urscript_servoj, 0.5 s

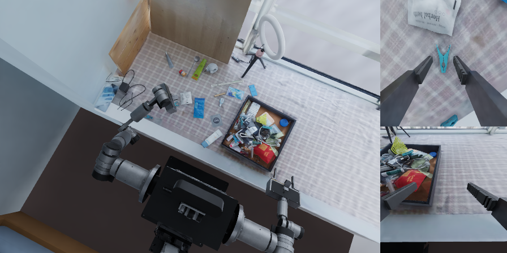R joints 64 -70 -68 -137 28 64 1, 316 -407 135, 78 -1 -62, -1 -100 0, 92. L joints -108 -78 117 -105 -23 104 11, 443 328 29, 15 -14 -98, -70 -71 0, 38. Camera 99 51 1408, 18 9 -98, 43 -90 0
servoj([1.1239, -1.2283, -1.1840, -2.3993, 0.4941, 1.1215, 0.0231]) # right
rq_move(0) # right
servoj([-1.8928, -1.3698, 2.0397, -1.8368, -0.3993, 1.8142, 0.1984]) # left
rq_move(150) # left

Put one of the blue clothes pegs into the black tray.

servoj([-1.8826, -1.3692, 2.0398, -1.8076, -0.3923, 1.7889, 0.2065]) # left
rq_move(242) # left
